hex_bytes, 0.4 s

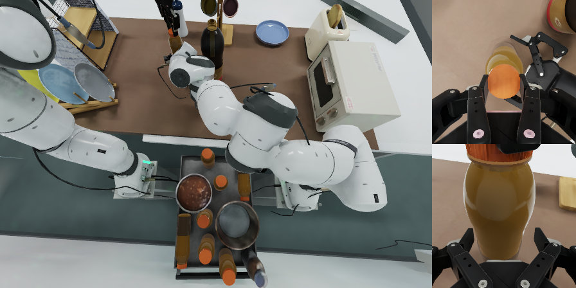R -188 617 699, -19 46 87, 98 0 21, 88. L -190 493 694, 0 100 -1, 60 -1 -80, 42. Camera 702, 0 95 32, 100 0 0

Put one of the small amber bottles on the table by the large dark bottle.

8078087F88008008000008037FC80280E800801519
